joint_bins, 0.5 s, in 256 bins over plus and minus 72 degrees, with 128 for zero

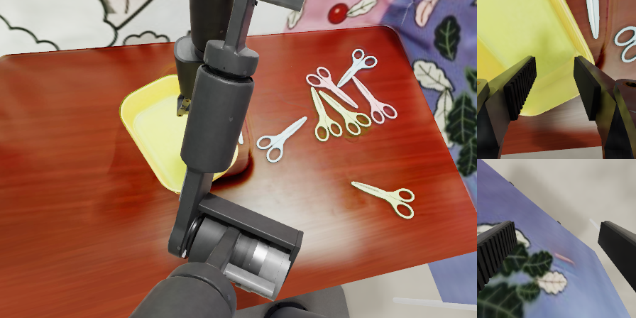R joints -52 68 95 -104 27 144 49, 457 -419 150, -3 3 -100, -71 -70 0, 74. L joints -123 -111 111 -101 7 142 -20, 462 261 120, -4 2 -100, -7 -100 -2, 37. Camera 197 277 641, 35 -11 -93, -11 -99 8

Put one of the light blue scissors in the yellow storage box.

128 128 128 128 128 128 128 253 127 129 159 151 100 100 153 134
